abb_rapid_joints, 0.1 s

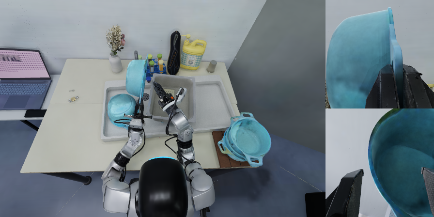R joints -58 0 -4 -15 97 20 -48, 391 7 353, 84 51 20, 32 -16 -93, 44. L joints -31 22 -25 -10 -8 -15 28, 364 75 290, 76 -14 64, -12 -99 -8, 5. Camera -21 27 868, 51 -7 -86, -4 -100 5
T_ROB_R: MoveAbsJ [-58.0,0.3,-4.0,-14.9,96.6,20.3,-48.2], vmax, fine, tool0;
T_ROB_R: g_MoveTo 44.4;
T_ROB_L: MoveAbsJ [-31.4,22.4,-25.0,-10.2,-7.9,-14.8,28.1], vmax, fine, tool0;
T_ROB_L: g_MoveTo 4.9;

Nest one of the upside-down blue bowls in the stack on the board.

T_ROB_R: MoveAbsJ [-61.7,1.0,-3.2,-12.6,95.8,19.9,-47.3], vmax, fine, tool0;
T_ROB_R: g_MoveTo 44.6;
T_ROB_L: g_MoveTo 0.0;
